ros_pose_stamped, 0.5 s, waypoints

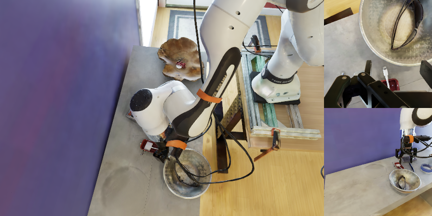R 445 365 133, -30 11 -95, 42 91 -2, 75. Camera 470 595 937, 3 -46 -89, -100 -7 0
pose: {position: {x: 0.4450, y: 0.3655, z: 0.1325}, orientation: {x: -0.214, y: -0.963, z: -0.024, w: 0.160}}
gripper: {position: 0.0752}

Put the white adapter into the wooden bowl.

pose: {position: {x: 0.4894, y: 0.3395, z: 0.1147}, orientation: {x: -0.105, y: -0.975, z: -0.019, w: 0.193}}
gripper: {position: 0.0745}
